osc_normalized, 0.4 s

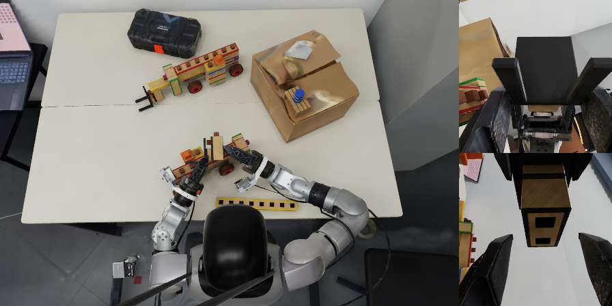R 305 13 209, 42 87 25, -35 -10 93, 55. L 278 72 204, 83 -49 26, -35 -9 93, 51. Camera 14 3 1034, 32 0 -95, -2 -100 -1

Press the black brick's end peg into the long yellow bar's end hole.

[0.036, 0.075, 0.019, 0.000, 0.000, 0.000, -0.36, 0.000, 0.000, 0.000, 0.000, 0.000, 0.000, 0.73]
